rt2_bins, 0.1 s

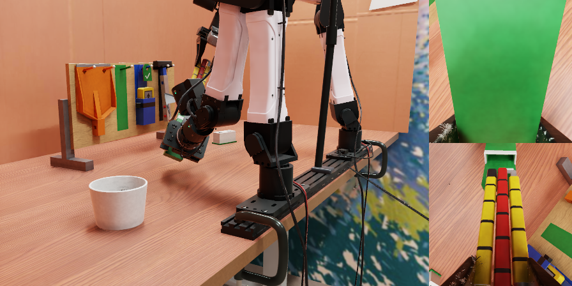R 348 -31 265, 29 31 -91, 65 63 42, 39. L 331 121 57, 75 -48 -46, -66 -62 -42, 48. Camera -320 965 277, 53 -83 -19, -84 -54 0

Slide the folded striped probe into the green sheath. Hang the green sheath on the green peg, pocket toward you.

0 128 128 126 127 128 126 182 128 128 128 128 128 128 162
